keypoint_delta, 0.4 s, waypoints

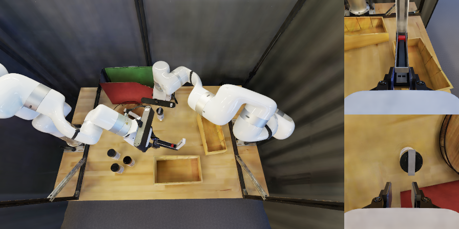R -54 834 481, -1 100 0, -98 -1 18, 31. L -73 727 194, 68 71 -19, -18 -9 -98, 23. Camera 1002, 0 90 43, 100 0 0

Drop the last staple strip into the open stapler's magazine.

R474532464496500502504500500 L500498499505502521497498477
